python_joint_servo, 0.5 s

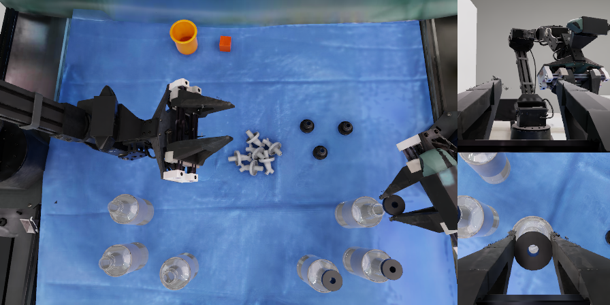R joints 18 -35 48 5 46 -5, -104 -216 199, -21 50 -84, 93 38 -1, 26. L joints 2 17 51 1 -101 -2, 6 28 253, 0 -85 53, -100 1 1, 42. Camera -142 5 680, 24 4 -97, 1 -100 -4
right.servo_j([0.313, -0.619, 0.838, 0.088, 0.807, -0.089])
right.gripper.move(0.026)
left.servo_j([0.030, 0.303, 0.885, 0.024, -1.771, -0.028])
left.gripper.move(0.042)

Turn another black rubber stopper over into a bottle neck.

right.servo_j([0.331, -0.579, 0.864, 0.082, 0.741, -0.071])
right.gripper.move(0.000)
left.servo_j([0.030, 0.303, 0.885, 0.026, -1.771, -0.028])
left.gripper.move(0.043)
